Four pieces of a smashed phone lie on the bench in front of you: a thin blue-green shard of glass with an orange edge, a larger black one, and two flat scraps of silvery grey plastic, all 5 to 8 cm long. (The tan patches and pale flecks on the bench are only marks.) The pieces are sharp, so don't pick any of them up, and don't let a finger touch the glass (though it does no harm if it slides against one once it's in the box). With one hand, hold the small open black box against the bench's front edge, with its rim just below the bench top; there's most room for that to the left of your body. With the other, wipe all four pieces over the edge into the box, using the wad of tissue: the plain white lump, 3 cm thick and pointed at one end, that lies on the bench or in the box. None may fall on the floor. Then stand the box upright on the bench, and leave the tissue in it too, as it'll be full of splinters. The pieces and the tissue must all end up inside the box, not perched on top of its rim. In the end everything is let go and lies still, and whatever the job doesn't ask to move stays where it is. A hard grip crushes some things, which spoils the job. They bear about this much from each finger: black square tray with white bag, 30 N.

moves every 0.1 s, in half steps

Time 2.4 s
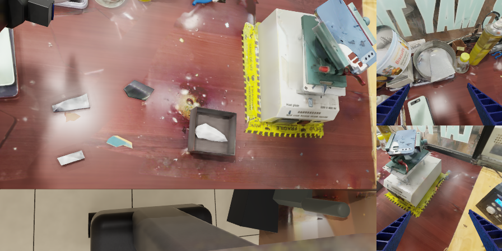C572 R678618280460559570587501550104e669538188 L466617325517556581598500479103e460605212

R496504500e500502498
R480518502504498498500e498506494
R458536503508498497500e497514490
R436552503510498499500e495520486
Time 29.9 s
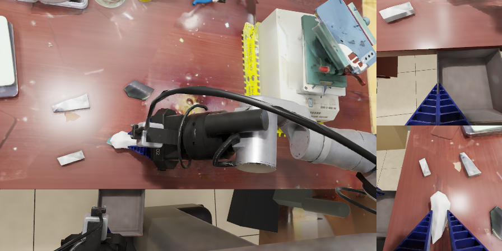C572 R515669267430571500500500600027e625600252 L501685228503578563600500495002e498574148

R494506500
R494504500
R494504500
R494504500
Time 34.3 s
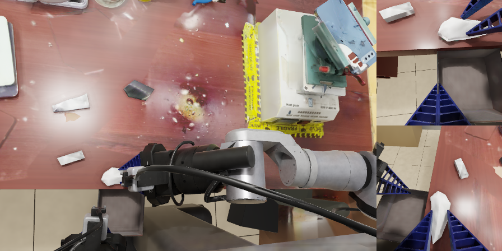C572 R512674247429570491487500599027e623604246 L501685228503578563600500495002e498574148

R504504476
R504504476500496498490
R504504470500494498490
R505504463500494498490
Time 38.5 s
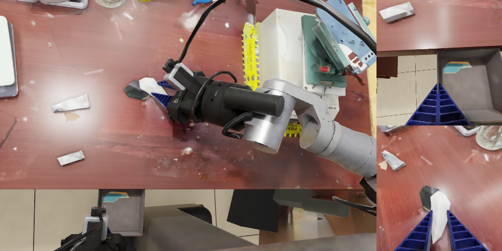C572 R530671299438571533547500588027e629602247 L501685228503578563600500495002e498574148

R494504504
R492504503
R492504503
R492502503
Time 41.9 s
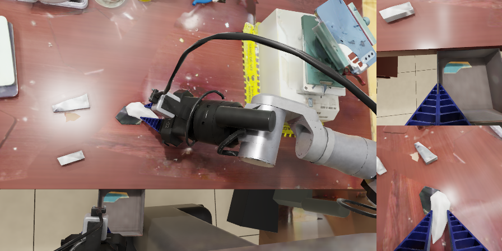C572 R523674285432570522530500595027e628601248 L501685228503578563600500495002e498574148

R498504468498492498490
R495504464498490498490
R497504466500490498490
R497504466500490498490
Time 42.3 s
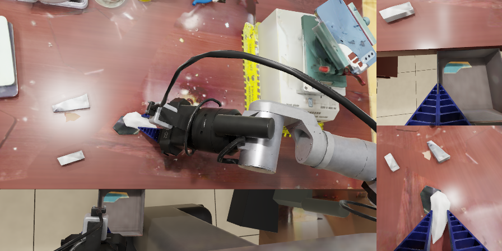C572 R522674278431571517524500597027e629601248 L501685228503578563600500495002e498574148

R498504476500492500490
R500504476498492500490
R500504470498492498490
R497504466500490498490
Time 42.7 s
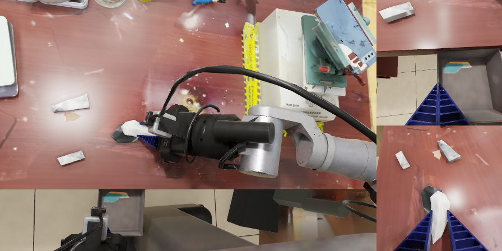C572 R521674273430570513518500598027e629601248 L501685228503578563600500495002e498574148

R497504464500490498490
R497504464498490498490
R500504476500494498490
R500502476500494498490
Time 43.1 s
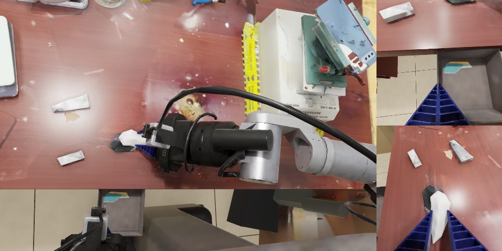C572 R520674268430571509513500599027e629601248 L501685228503578563600500495002e498574148

R500502470498492500490
R497504466498490500490
R498504468500490498490
R497502466500490498490
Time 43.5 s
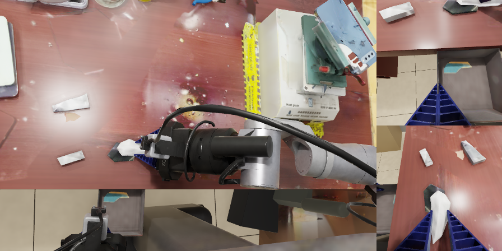C572 R519674262429571505507500600027e629601247 L501685228503578563600500495002e498574148

R500502474500492498490
R500502476500492498490
R498502472500492500490
R497504466498490500490
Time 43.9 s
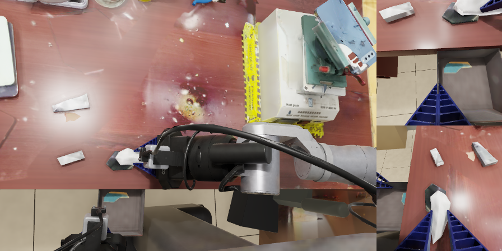C572 R519674257429571501501500600027e629601248 L501685228503578563600500495002e498574148

R497502466498490500490
R497502466500490498490
R500502474500492498490
R500502476500492498490
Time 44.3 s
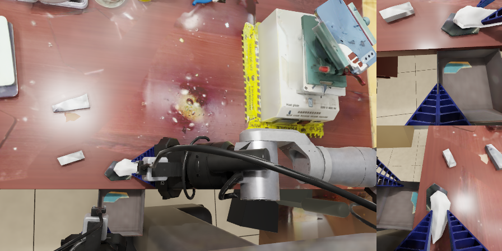C572 R518674252429571497496500600027e629601248 L501685228503578563600500495002e498574148

R500502472500492498490
R497502466500490500490
R497502466500490500490
R499502466498490498490
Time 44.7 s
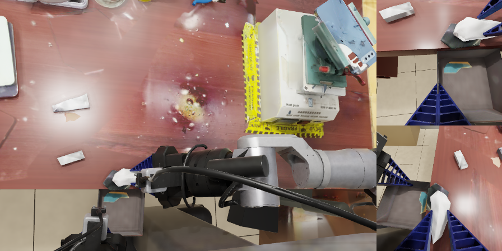C572 R517674246430571493490500599027e628601248 L501685228503578563600500495002e498574148

R500502474500492498490
R500502476500494500490
R500502470500492500490
R499502466500490498490
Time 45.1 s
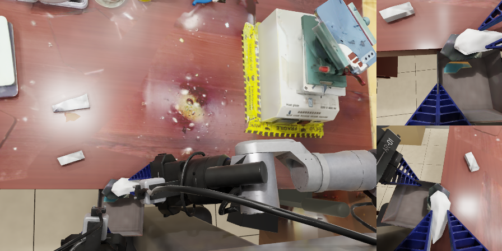C572 R517674241430571489485500599027e628602248 L501685228503578563600500495002e498574148

R499502466500490498490
R500502468500490500490
R500502476500492500490
R499456488
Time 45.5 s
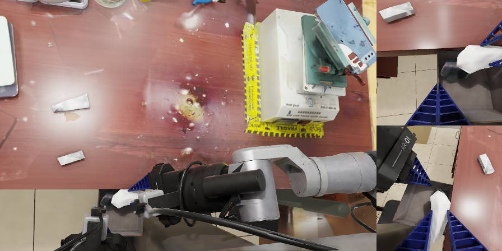C572 R517673236432571485479500598027e627602248 L501685228503578563600500495002e498574148

R498408498
R492428503
R496474502
hold
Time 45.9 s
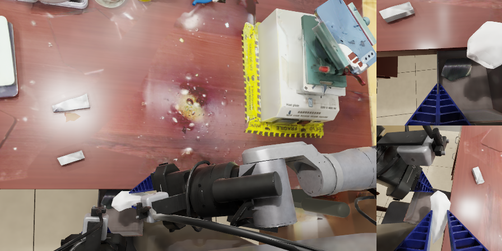C572 R517663236431571485479500598027e628600250 L501685228503578563600500495002e498574148

hold
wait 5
R492504507e492500505
R476514526500502500490e473500516
R452522554504504500490e448498530
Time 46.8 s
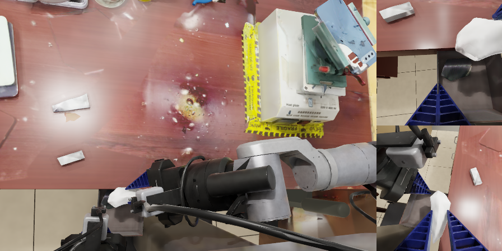C572 R513665240431571486480500598027e624600252 L501685228503578563600500495002e498574148

R432526577506506500490e429494539
R419522590506508500490e415488545
R415516599506510500490e409480543
R417508597506510502490e411476537
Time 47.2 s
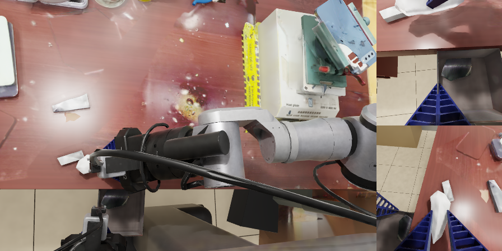C572 R497668257430571492485497599027e608597260 L501685228503578563600500495002e498574148

R424502586508510501490e420474526
R441496569506508502490e435478517
R463496541e461486509
R485500519e482494503
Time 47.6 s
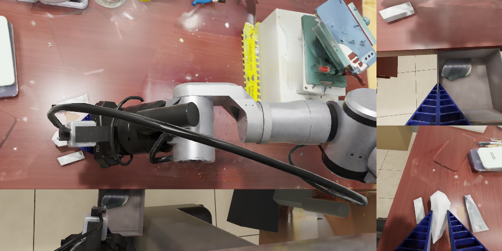C572 R486668269429571497490494599027e597593264 L501685228503578563600500495002e498574148

R496500504
hold
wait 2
R496504498502502500490 L496500496
R494510496 L493500492
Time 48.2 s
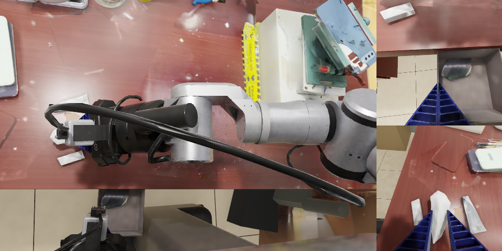C572 R485668269429571498491493599027e596593264 L500685228503578563600500495002e497574148

R495512492 L483500493
R498510498 L471502492
R498508498 L467504492
R498508496 L469504492
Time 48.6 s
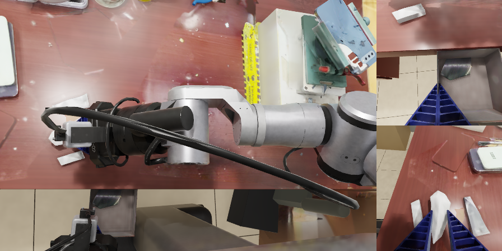C572 R485669269429571499491493599027e595594263 L495685228503577564600500495002e493573148

R498510494 L471504492
R498510496 L471504492
R498510496 L471504492
R498510496500502500490 L469504492
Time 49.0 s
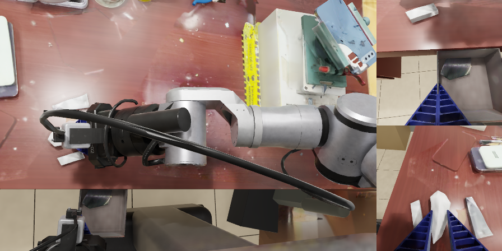C572 R484671268429571499491493599027e594594262 L490685228503577564600500495002e488573148

R498512496e492496503 L467504492
R498510496e492492507 L469504492
R500510500 L469504492
R500510498 L469504494
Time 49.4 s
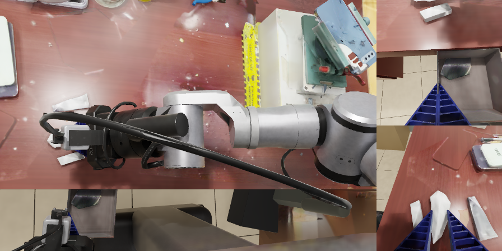C572 R484673268429571499492493599027e593594263 L484685228503577564600500495002e483573149

R500510498 L467504494
R498510496 L467504494
R500510496 L476504496
R501506486498498500490 L486504497
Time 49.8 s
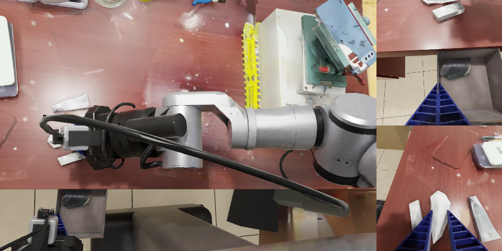C572 R484674268429571499492493599027e592594262 L479685229503577563600500495002e478572150

R502502474498496500490 L492504499
R503502466500494500490 L492502501
R504504478 L492502501
R506504479496490498490 L494502500
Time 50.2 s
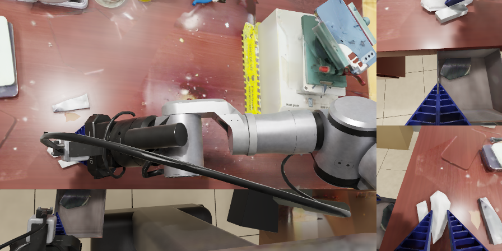C572 R484674262429570495488494599027e592595262 L479685229503578563600500495002e478573150

R506502473494484498490e490476523 L494500500
R506502477496482498490 L496500500
R508504475496488498490 L496500500
R510504477496494498490 L496500500
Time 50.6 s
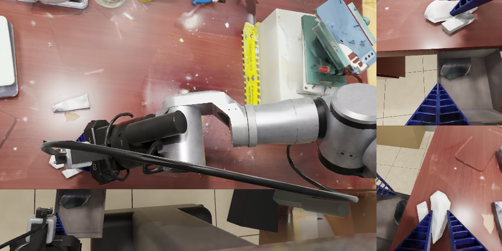C572 R485674258431571487479498598027e591591265 L479685229503578563600500495002e478573150

R510502469494496498490 L496500500
R510502469494496496490
R506502479496496498490
R507502481496496498490
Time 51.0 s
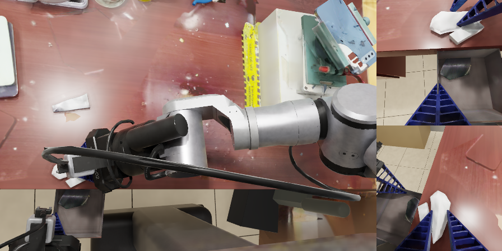C572 R486674252432571481476503597027e592591265 L478685229503578563600500495002e477573150

R510500477496498498490
R512500471494498498490
R512502469494498498490
R509504481
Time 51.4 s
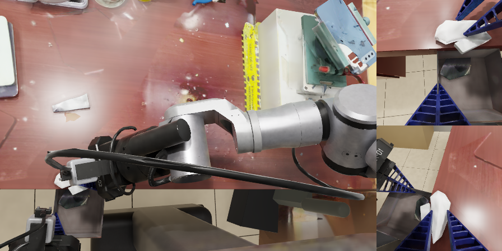C572 R488674248432571478476506597027e593591265 L478685229503578563600500495002e477573150

R508504479
R510502475
R512502469
R510502473
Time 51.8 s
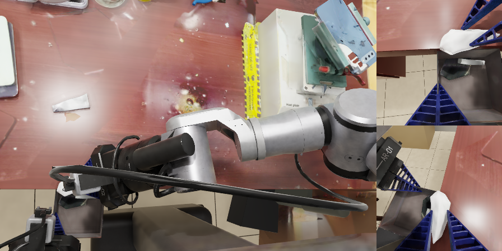C572 R489674244433571478476506597027e595593264 L478685229503578563600500495002e477573150

R508502479
R505494488
R504488496
R500482498
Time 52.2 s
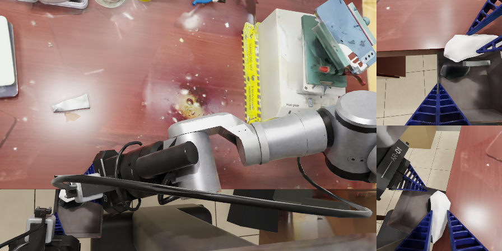C572 R491673241433571478475507597027e596594264 L478685229503578563600500495002e477573150

R500482500
R500484502
R500488502
R498488502
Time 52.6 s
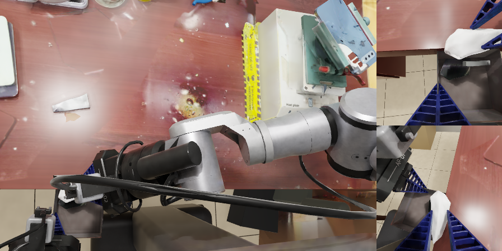C572 R491670241433571478475507597027e597593264 L478685229503578563600500495002e477573150

R500490500
R500490502
R500492502
R498492502
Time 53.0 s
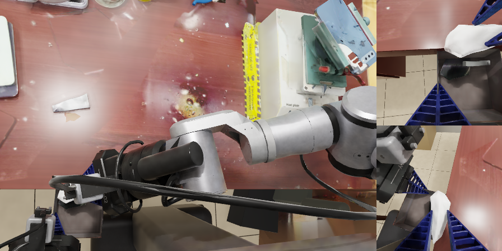C572 R490668241433571478475507597027e597592265 L478685229503578563600500495002e477573150

R500492502
R500492502
R500492502
R500492502
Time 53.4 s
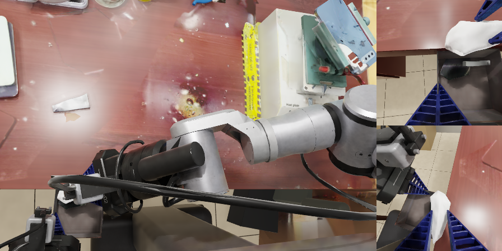C572 R491666241433571478475507597027e598592265 L478685229503578563600500495002e477573150

R500492502
R500492502
R500492502
R500492502
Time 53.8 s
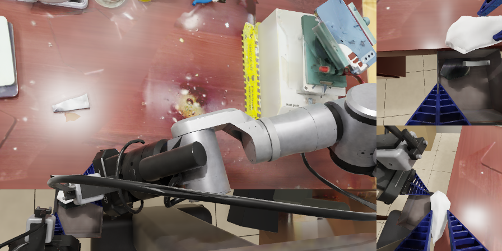C572 R491665241433571478475507597027e598592266 L478685229503578563600500495002e477573150

R500494502
hold
hold
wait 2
R498504524500502498490e498496502
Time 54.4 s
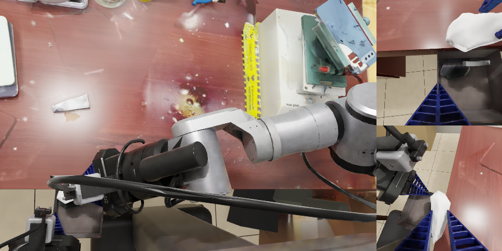C572 R491664241433571478475507597027e598591266 L478685229503578563600500495002e477573150

R496514583504510498490e497490508
R496522655506522498490e495484512
R503520702508530499490e495482514
R515510720508536501490e497480516
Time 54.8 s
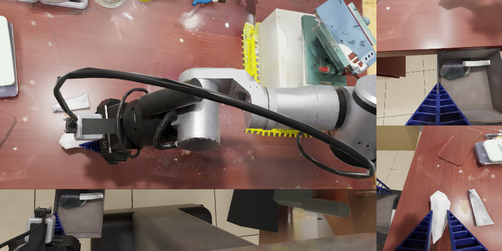C572 R490668273431572491490503599027e597588269 L478685229503578563600500495002e477573150

R523502693508534503490e497482514
R520498629506522502490e497488508
R510500553502510500490e498496502
R501500510
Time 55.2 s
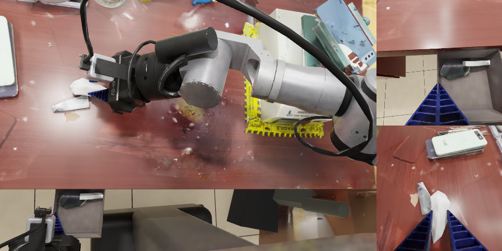C572 R494667295430571503504500600027e597586270 L478685229503578563600500495002e477573150

hold
hold
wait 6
R498502496
R496504496
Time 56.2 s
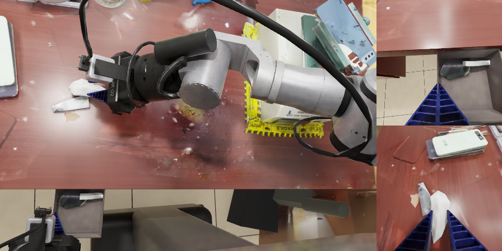C572 R493668294430571502504500600027e597586270 L478685229503578563600500495002e477573150

R496504496
R498506498
R498506498
R498506498
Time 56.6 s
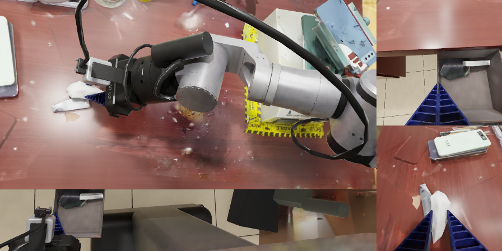C572 R492668293430571502503500600027e595587270 L478685229503578563600500495002e477573150

R498506498
R498506498
R496506498
R496506498
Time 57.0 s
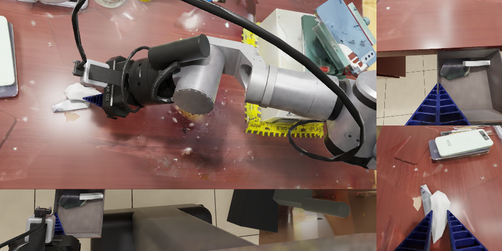C572 R491669293430571502503500600027e594587269 L478685229503578563600500495002e477573150

R498506498e494492504
R498506498e494492504
R498504500
R498504498
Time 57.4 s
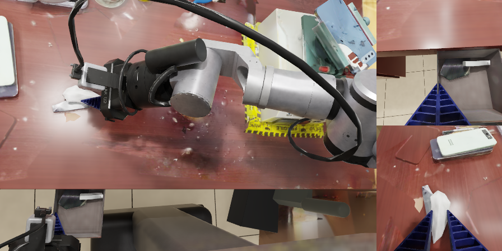C572 R490670291430571502503500600027e593587269 L478685229503578563600500495002e477573150

R498504500
R498506502
R500508502
R502508502
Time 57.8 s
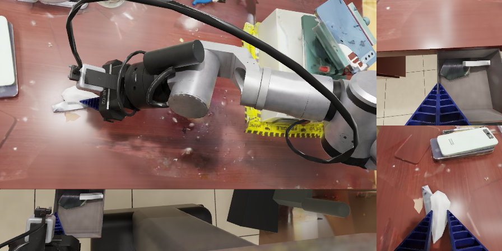C572 R490671291430571502503500600027e592587269 L478685229503578563600500495002e477573150

R502508502
R502508502
R502508502
R502506502
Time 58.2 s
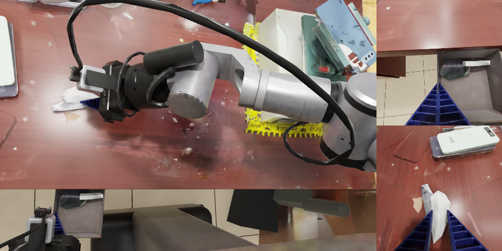C572 R490672291430571502503500600027e592588268 L478685229503578563600500495002e477573150

R502506502
R502510502
R500500500
R500500500500500500490
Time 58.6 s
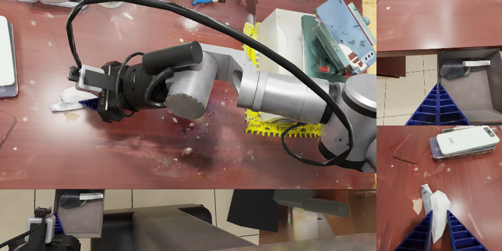C572 R489672291429571502504500600027e591588268 L478685229503578563600500495002e477573150

hold
hold
hold
hold
R502502498
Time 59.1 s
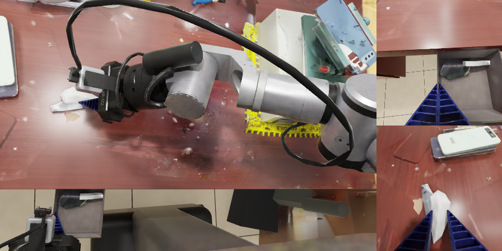C572 R489673291429571502503500600027e591588268 L478685229503578563600500495002e477573150

R502504494498502498490
R503504482
R506502471
R508502467
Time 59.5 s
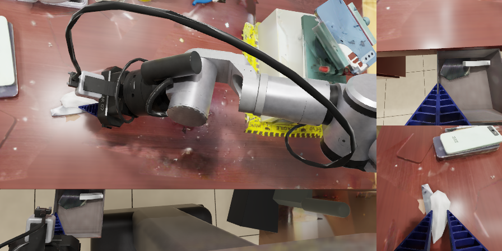C572 R489673288430571503505501600027e593588268 L478685229503578563600500495002e477573150

R506502467
R504502472
R504504472
R506504471
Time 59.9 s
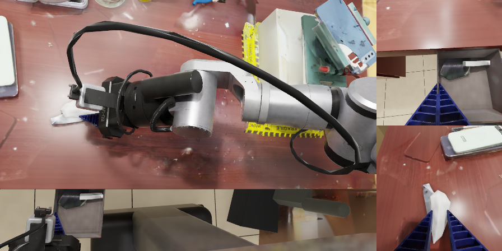C572 R490673283429571503504500600027e595590267 L478685229503578563600500495002e477573150

R508502467
R508502467
R506502473
R506504473
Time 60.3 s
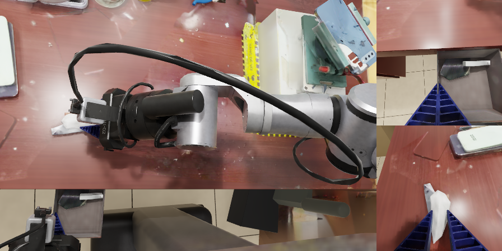C572 R490673277429571503504500600027e598592265 L478685229503578563600500495002e477573150

R506504473
R506502469
R508502469
R506504473
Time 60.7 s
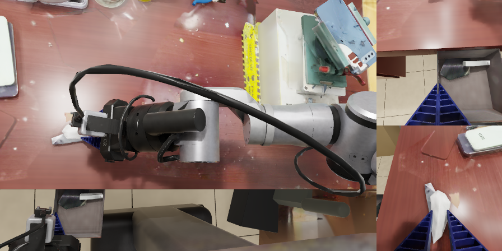C572 R491673271429571502504501600027e600595263 L478685229503578563600500495002e477573150

R506504475
R506502475e506502498
R506502475e506502498
R506504477
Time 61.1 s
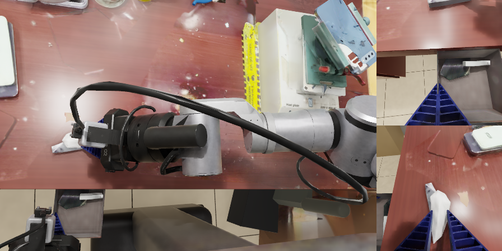C572 R491673267429571502504501600027e601596262 L478685229503578563600500495002e477573150

R506504479
R507504481
R507504485
R505504488500498498490
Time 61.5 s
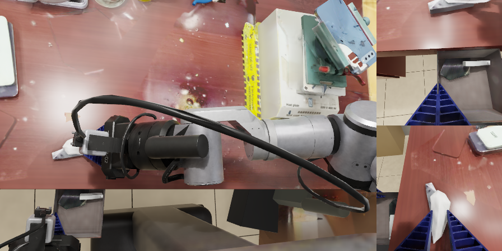C572 R492673263429571502504501600027e602597260 L478685229503578563600500495002e477573150

R505504488502496498490
R505502486
R505504486500496500490
R505504488
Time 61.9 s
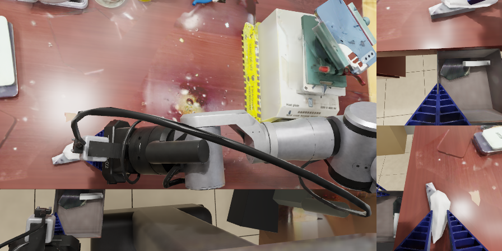C572 R492673261429570501502500600027e602598260 L478685229503578563600500495002e477573150

R505504492500498498490
R505504492
R503502492500496498490
R503504490
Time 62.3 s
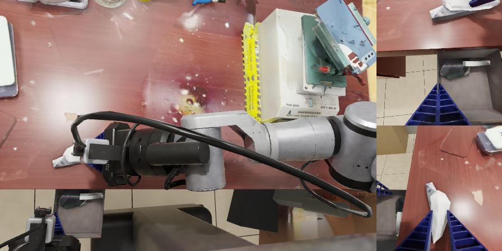C572 R492673260429571500500501600027e602597260 L478685229503578563600500495002e477573150

R503504490
R503504490
R505504488500496500490
R505504488e500494506
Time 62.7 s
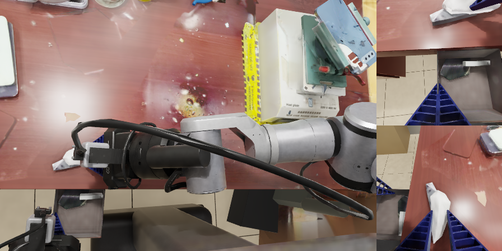C572 R492673258429570499499501600027e602598260 L478685229503578563600500495002e477573150

R505504490
R505504492
R506504494500498498490
R506504496
